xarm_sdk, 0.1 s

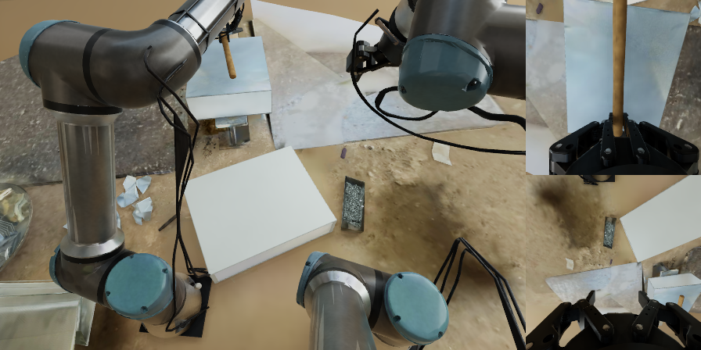R 373 -191 433, 49 -2 -87, 2 100 -1, 87. L 798 215 286, 19 6 -98, -28 96 0, 22. Camera -111 -8 766, 58 7 -81, 8 -100 -3
right.set_servo_cartesian([372.5, -190.6, 432.5, -179.0, 29.2, 179.5])
right.set_gripper_position(849)
left.set_servo_cartesian([797.6, 214.7, 286.0, 179.7, 11.8, -163.8])
left.set_gripper_position(216)

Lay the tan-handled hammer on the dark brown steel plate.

left.set_servo_cartesian([792.0, 229.3, 284.8, 179.7, 11.8, -163.2])
left.set_gripper_position(3)
